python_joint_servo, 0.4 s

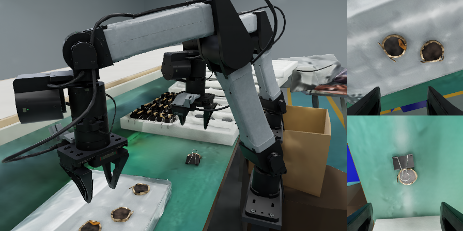R joints 56 118 107 -78 0 -29, 220 103 131, 1 0 -100, 100 -7 1, 71. L joints 43 116 103 -78 0 63, 281 493 131, -1 0 -100, -33 -94 1, 50. Camera 1 836 411, 34 -88 -32, -93 -36 -1
right.servo_j([0.984, 2.061, 1.861, -1.360, 0.007, -0.513])
right.gripper.move(0.071)
left.servo_j([0.751, 2.021, 1.800, -1.362, -0.005, 1.092])
left.gripper.move(0.050)

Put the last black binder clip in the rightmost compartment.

right.servo_j([0.993, 2.117, 1.849, -1.315, 0.001, -0.536])
